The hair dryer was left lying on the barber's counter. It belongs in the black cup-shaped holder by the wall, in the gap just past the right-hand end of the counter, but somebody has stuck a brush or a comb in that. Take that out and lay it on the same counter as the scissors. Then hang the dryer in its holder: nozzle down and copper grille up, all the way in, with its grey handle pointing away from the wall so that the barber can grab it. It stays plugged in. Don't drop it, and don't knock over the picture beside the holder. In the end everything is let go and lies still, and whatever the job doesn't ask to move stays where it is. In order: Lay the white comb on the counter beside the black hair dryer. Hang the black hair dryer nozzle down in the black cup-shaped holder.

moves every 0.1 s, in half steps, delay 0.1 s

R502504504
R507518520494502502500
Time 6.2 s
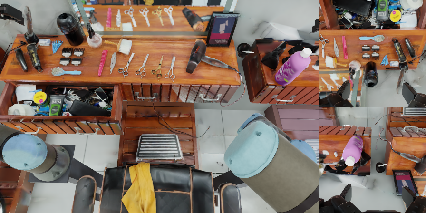C565 R641623382501588548400501501087 L378625389502588548400500503088

R515538541486504507500
R520562565476506507500
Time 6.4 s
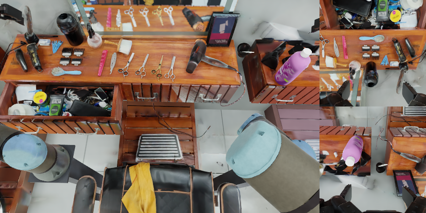C565 R642625384501589546400500501087 L378625389502588548400500503088

R519584583472506508500
R508608602468508504500
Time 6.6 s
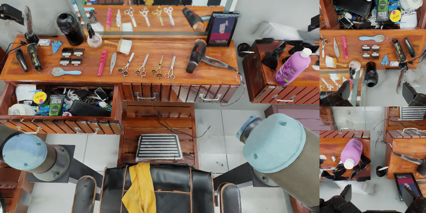C565 R643629388499591542400498503087 L378625389502588548400500503088

R495630615466508502500
R475650622466508496500
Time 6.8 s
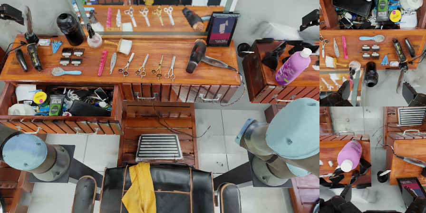C565 R644638397498595533400497505087 L378625389502588548400500503088

R459666621465508492500
R441674612469508488500
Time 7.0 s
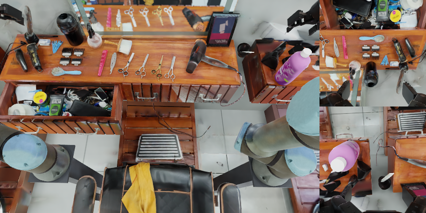C565 R642655411500598519400499509087 L378625389502588548400500503088

R432672598471506486500
R425662579477504483500
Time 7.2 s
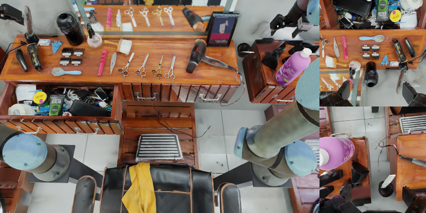C565 R636671421505599509401504511087 L378625389502588548400500503088

R430642560483504483500
R442612540489502485500
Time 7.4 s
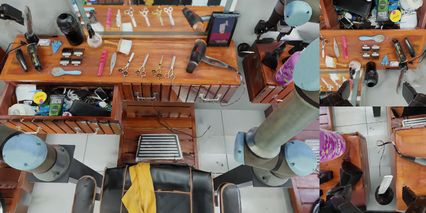C565 R629685428510599502401510512087 L378625389502588548400500503088

R463572524493502490500
R485532511
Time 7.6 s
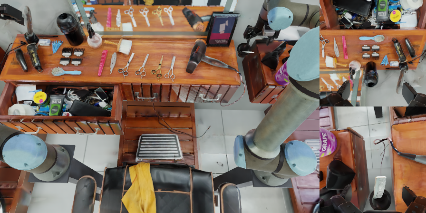C565 R624695431515599499402515512087 L378625389502588548400500503088

R496508504
hold
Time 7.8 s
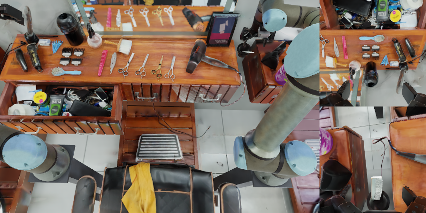C565 R623697432516599498402516512087 L378625389502588548400500503088

hold
hold
R500512502492498500466
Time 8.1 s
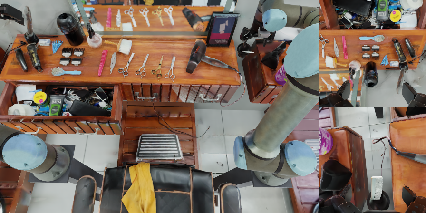C565 R623697432516599498402516512087 L378625389502588548400500503088

R502524504484498501466
R502532504480496499468
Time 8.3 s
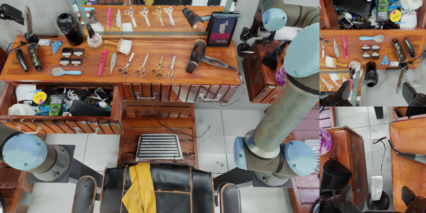C565 R623698432516599496402516511078 L378625389502588548400500503088

R502530502482498499483
R502530500486498499500
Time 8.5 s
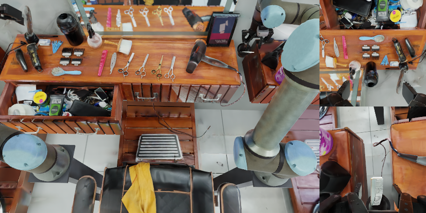C565 R623701433516598489402517509054 L378625389502588548400500503088

R504530500488498501500
R504532500490498501500
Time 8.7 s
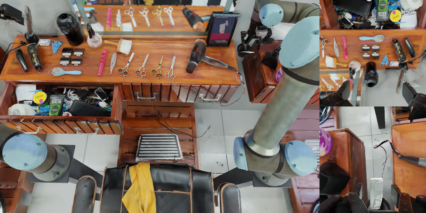C565 R624703433516598486402517509053 L378625389502588548400500503088

R502522500492498500500
R504522498
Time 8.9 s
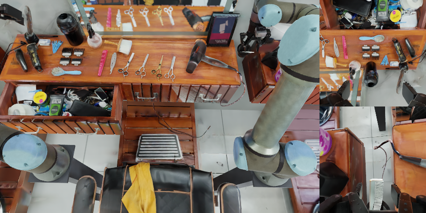C565 R624707433516597482402517507053 L378625389502588548400500503088

R504522496
R504520496500500500460
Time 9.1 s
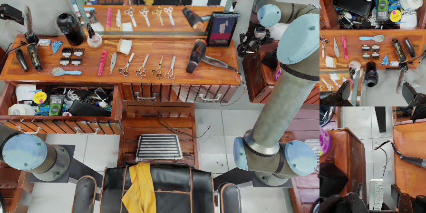C565 R624708433516597481402517507053 L378625389502588548400500503088

R502510496500500500460
R502502498500500500460
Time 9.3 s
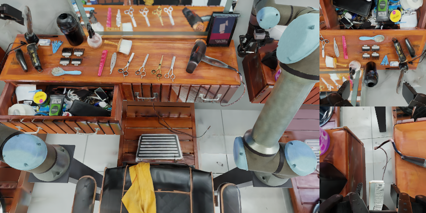C565 R624710433516597482402517507051 L378625389502588548400500503088

R500500498500500500463
R500500500500500500475
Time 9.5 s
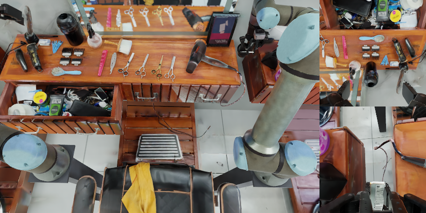C565 R624710432516597482402517507025 L378625389502588548400500503088

R500500498500500500475
R500500500500500500475
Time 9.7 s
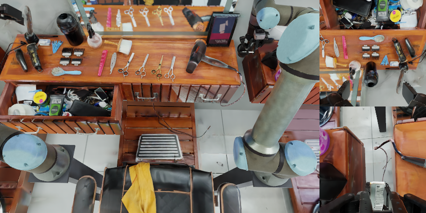C565 R624710432516597482402517507025 L378625389502588548400500503088

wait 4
R497472488
R495444478
R492424468512494501490
